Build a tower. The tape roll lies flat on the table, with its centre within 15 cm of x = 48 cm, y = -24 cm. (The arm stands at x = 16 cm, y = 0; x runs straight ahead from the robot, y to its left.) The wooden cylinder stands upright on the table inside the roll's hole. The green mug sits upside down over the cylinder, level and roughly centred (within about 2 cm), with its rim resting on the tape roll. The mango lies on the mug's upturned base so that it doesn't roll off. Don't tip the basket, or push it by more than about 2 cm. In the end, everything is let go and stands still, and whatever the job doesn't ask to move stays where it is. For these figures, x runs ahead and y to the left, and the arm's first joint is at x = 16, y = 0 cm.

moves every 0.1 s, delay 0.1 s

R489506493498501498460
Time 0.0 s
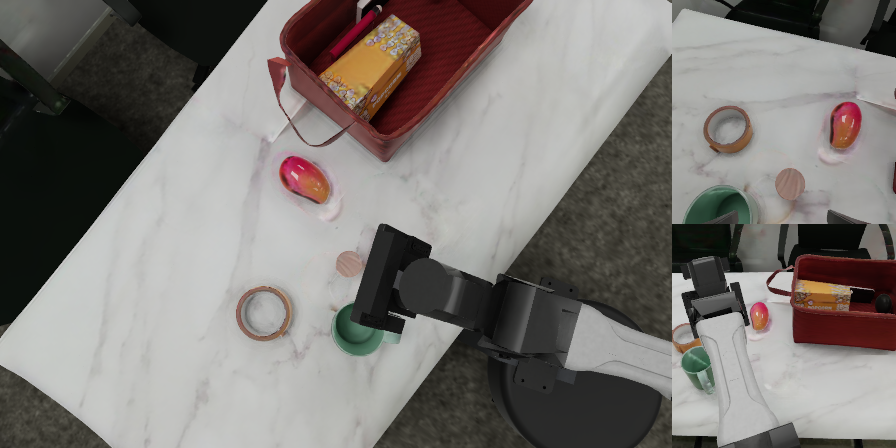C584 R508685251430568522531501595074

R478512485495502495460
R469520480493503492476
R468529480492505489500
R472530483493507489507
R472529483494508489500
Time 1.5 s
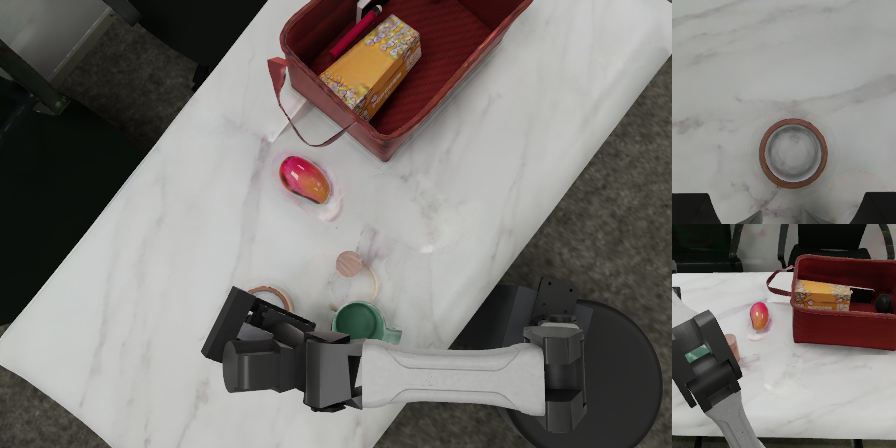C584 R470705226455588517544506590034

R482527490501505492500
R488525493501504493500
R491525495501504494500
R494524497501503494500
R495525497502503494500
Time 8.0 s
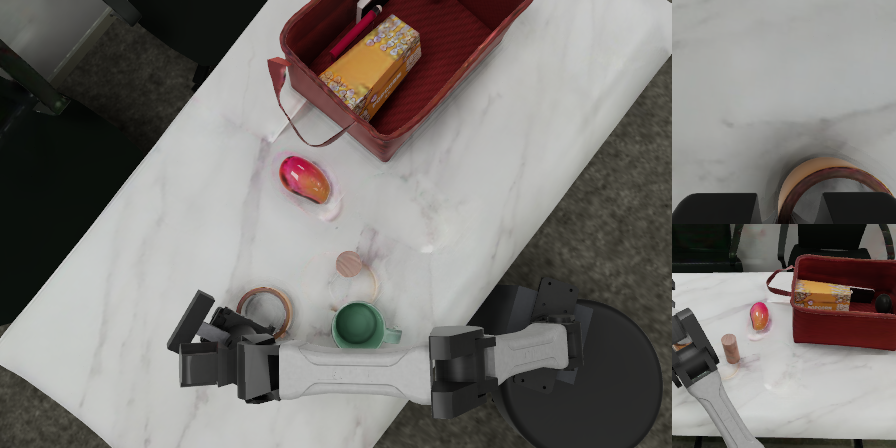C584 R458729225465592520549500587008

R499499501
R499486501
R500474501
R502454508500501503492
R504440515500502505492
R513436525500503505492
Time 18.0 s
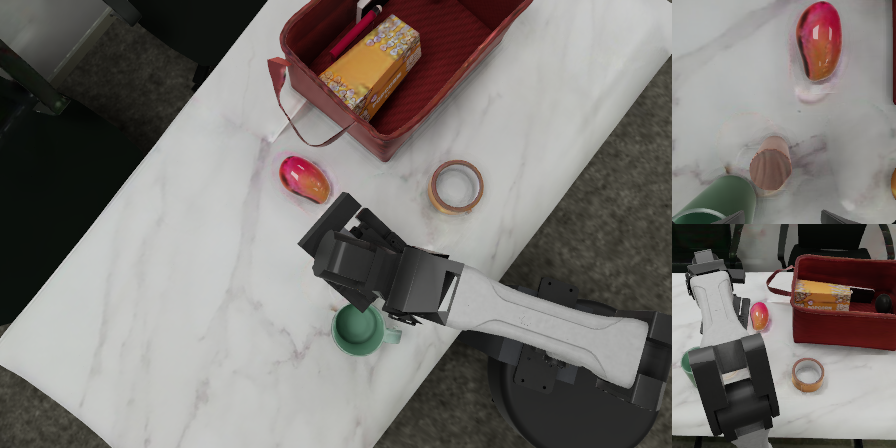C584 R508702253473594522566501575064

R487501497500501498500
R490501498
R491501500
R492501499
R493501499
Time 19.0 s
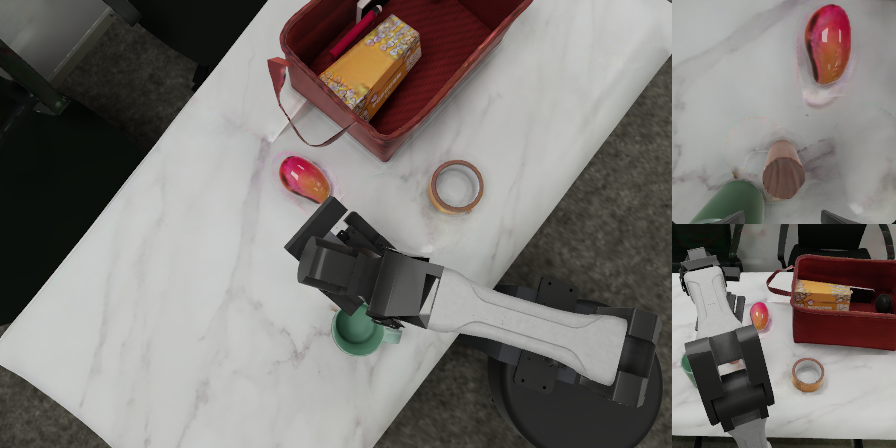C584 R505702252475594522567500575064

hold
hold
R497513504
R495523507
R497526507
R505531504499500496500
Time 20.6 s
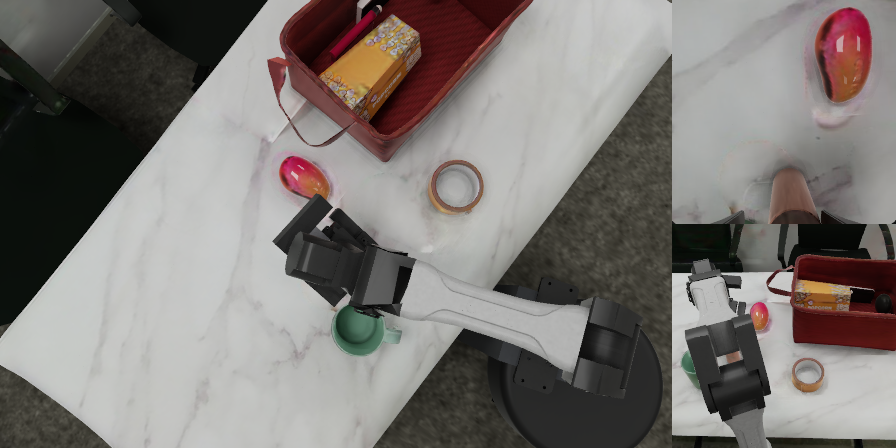C584 R498714255472593524567501574064

R510514503499499496500
R510513502499500497500
R510512502499500497500
R510512502499500497500
R510511502499500497500
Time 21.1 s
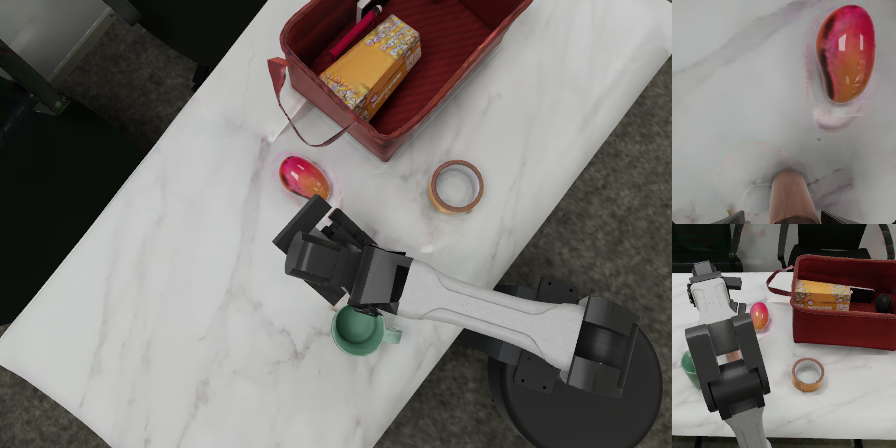C584 R499716255472593524567501574064

R508508502
R504504501
hold
hold
hold
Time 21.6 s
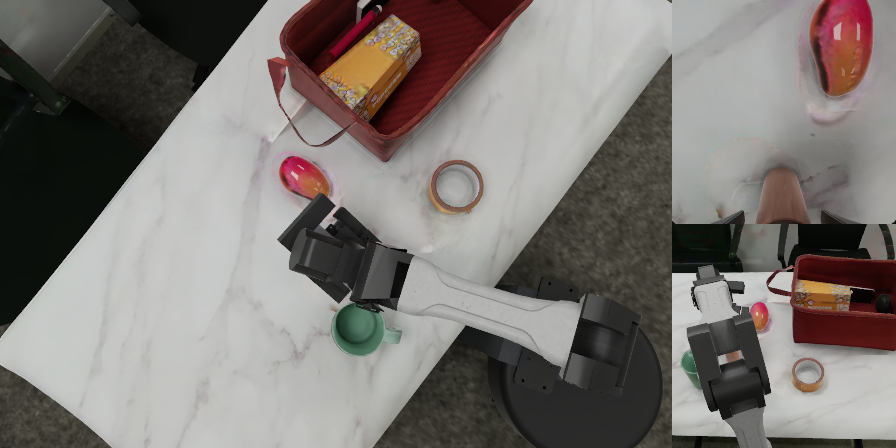C584 R501718256475594523567499574064

hold
hold
R500499499499500500460
R500499499499500500460
R500499499499500500460
R500499500500500500461
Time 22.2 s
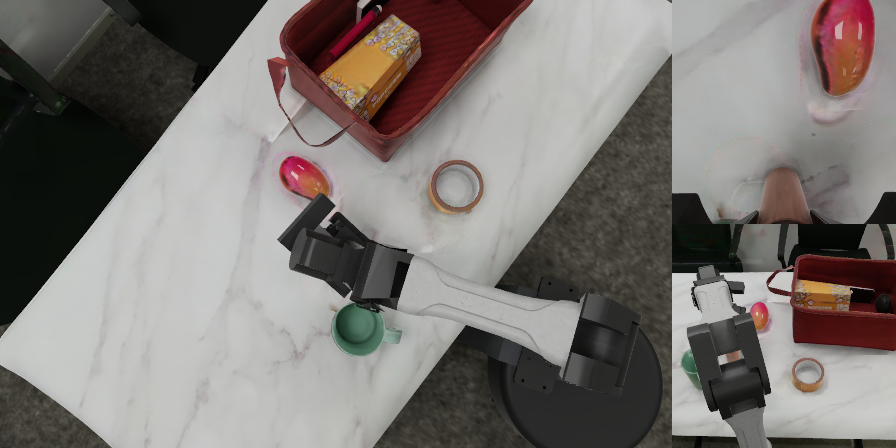C584 R500718256474594523567500574040

R500500500500500500461
R500499500500500500461
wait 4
R500488500
R501476501
R511467512501498501490
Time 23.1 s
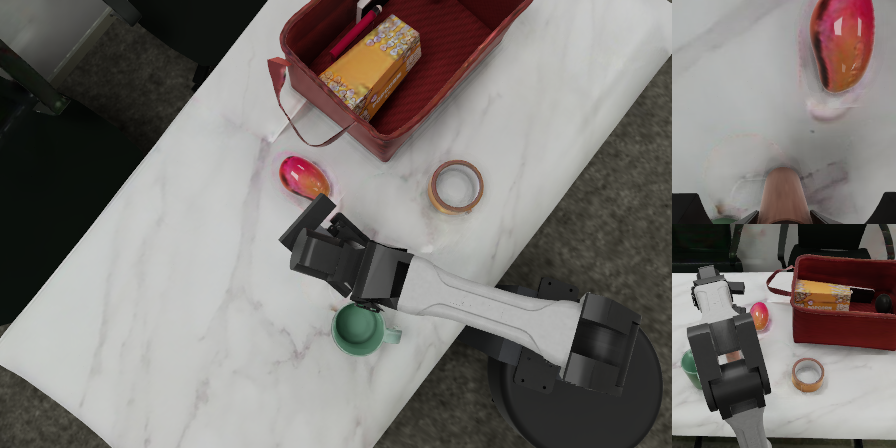C584 R504717255480596521567498575040

R514459526502496506490
R523463532503495506490
R525465531504493508490
R526472527504492507490
R532481522502491504490
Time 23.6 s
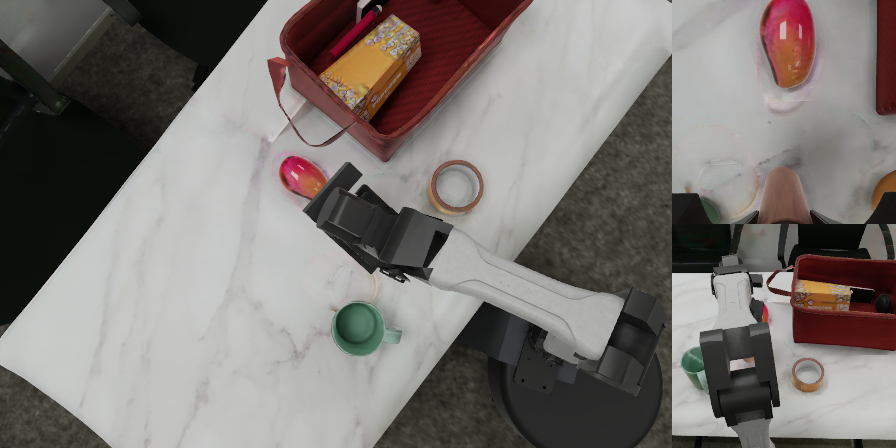C584 R513708267476595522566499575040

R535487521502491502490
R536488520501490501490
R523488511502491502490
R522487511502491502490
R527488513502492502490
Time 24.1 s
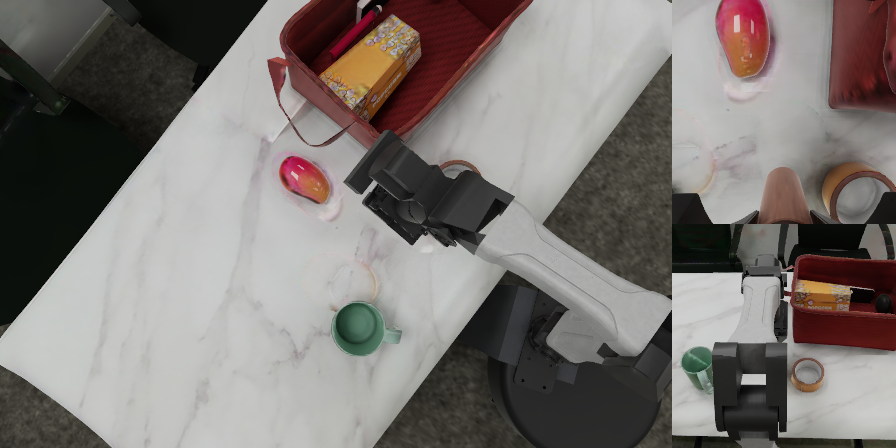C584 R526705275475595520561499580040

R534487518502492502490
R524489513503494502490
R522489513503492502490
R523491512502492502490
R526491514502493502490
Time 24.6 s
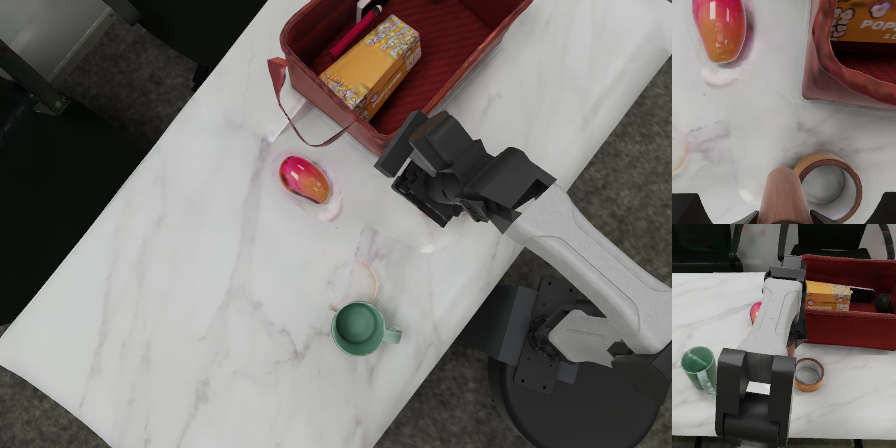C584 R538703282474595517557501582040

R523490514503493502490
R512491507503494502490
R508493505503494503490
R507494506503495503490
R509495507503496502490
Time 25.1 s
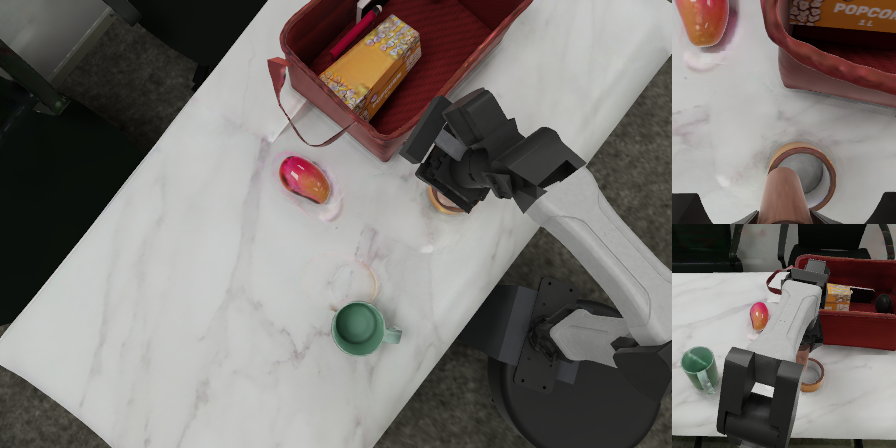C584 R545703288473595516553501585040

R508496506503497502490
R506497504503497502490
R506498504503497502490
R506498504503497502490
R506497505503497502490
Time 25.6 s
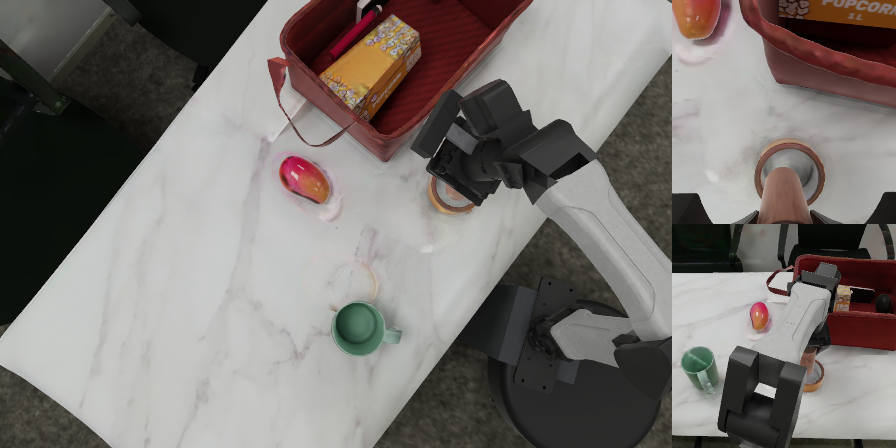C584 R548704289472595515551501586040

R503496504503498501490
R501495502503498501490
R499495501503499502490
R499495501503499502490
R499495501503499502490
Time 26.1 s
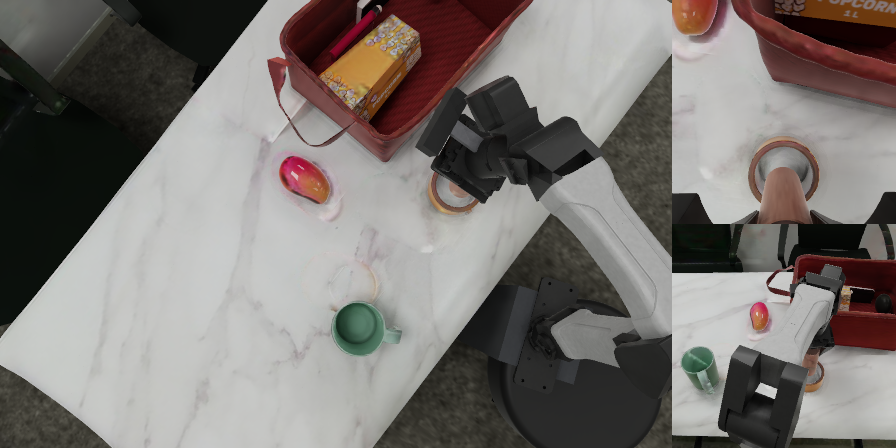C584 R549704290472595515550501587040

R499495501
R499495500
R500496500
R500498500
hold
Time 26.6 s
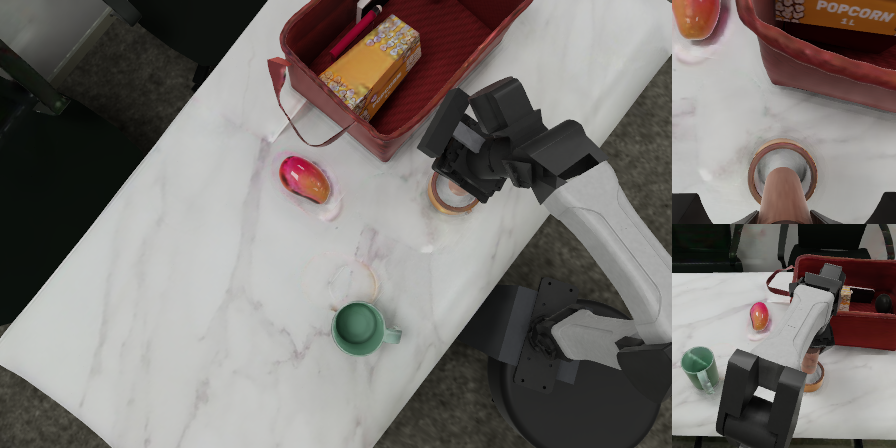C584 R549703290470594517549500587040

hold
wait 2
R501511498499500499490
R502522496498501498490
R503519495497501498490
R502519496497501498490
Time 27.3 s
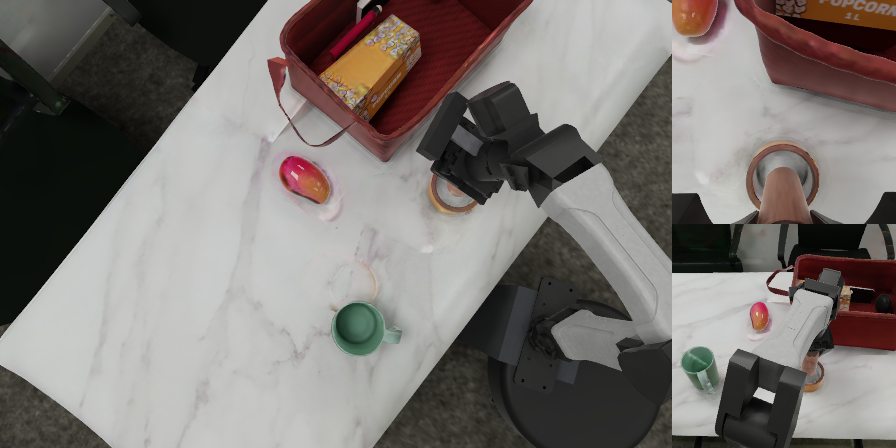C584 R550708289471594516549500587040

R500518500
R501520499
R502517498
R501515498
R501514499
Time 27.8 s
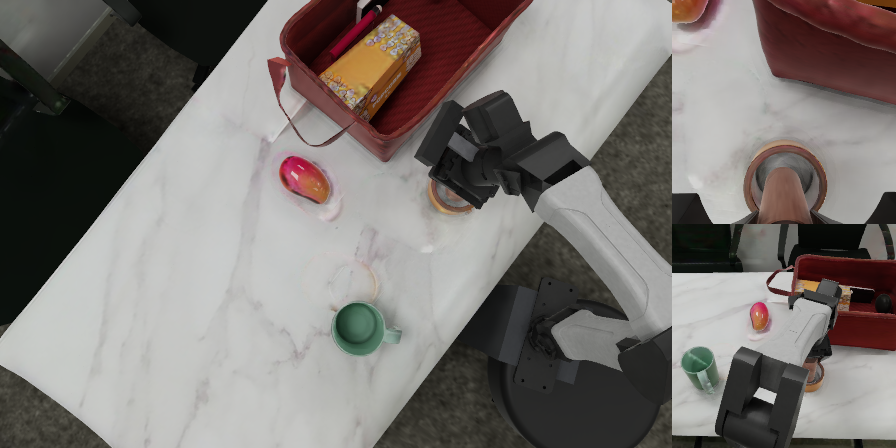C584 R550713289471594517549500587040

R501514499
R501513499
R501511499
R499509502499501499490
R498508505500501500490
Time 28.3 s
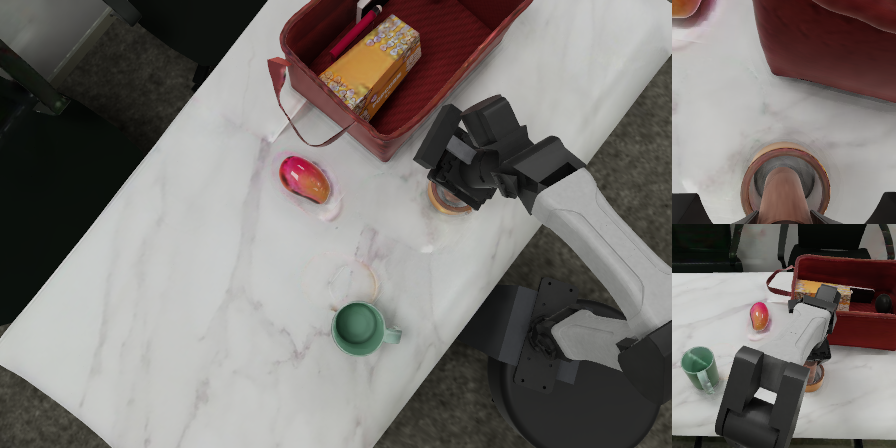C584 R549716290470594518549499587040

R498507504
R500507501
R501507499
R500507499
R500507499
R500507499
R500507499
